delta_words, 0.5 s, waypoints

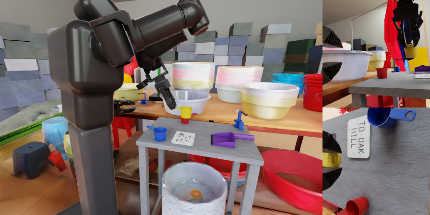R 62 222 793, 45 89 -11, 26 -1 97, 25. L -173 272 977, 100 -10 0, 10 99 11, 25. Camera 360, 0 28 96, 100 0 0

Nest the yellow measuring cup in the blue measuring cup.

R left 102 down 19 near 48 cw 17 tipleft 1 close 25 L right 0 tipaway 0 open 1
